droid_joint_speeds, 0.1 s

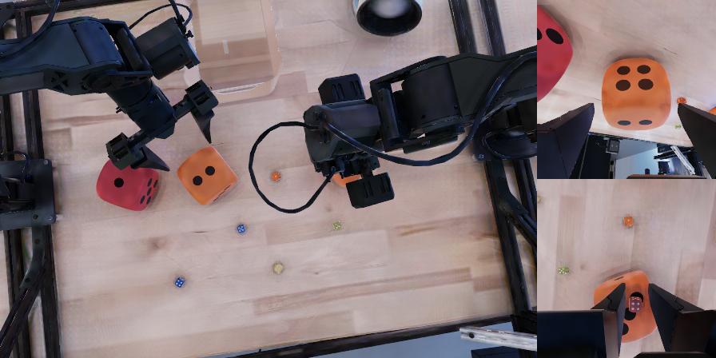R joints 3 94 67 -48 -1 -4, -18 -118 118, -2 25 -97, 99 12 1, 22. L joints 22 102 65 -51 33 -97, 22 127 94, -48 -24 -84, 45 -89 0, 79. Camera -97 -2 703, 9 0 -100, -14 -99 -1

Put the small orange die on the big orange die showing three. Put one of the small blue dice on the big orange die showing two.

[0.02, 0.90, 0.62, 0.28, -0.05, -0.20, 0.58, -0.63, -0.33, 0.06, -0.30, -0.66, 0.21, 0.23]
